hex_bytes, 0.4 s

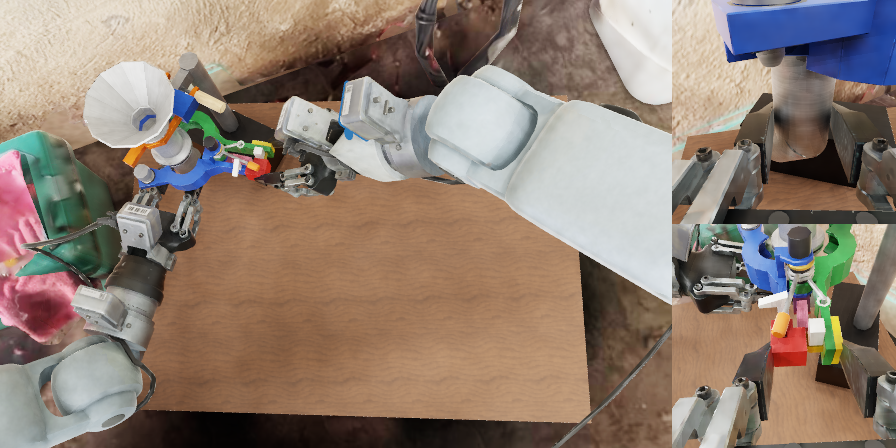R -161 700 268, -79 60 15, 19 1 98, 42. L -279 757 295, 23 17 96, 97 0 -24, 34. Camera 967, -11 96 26, 99 11 0

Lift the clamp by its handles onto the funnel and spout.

86980086E800800800BDF800800800800800800CE1
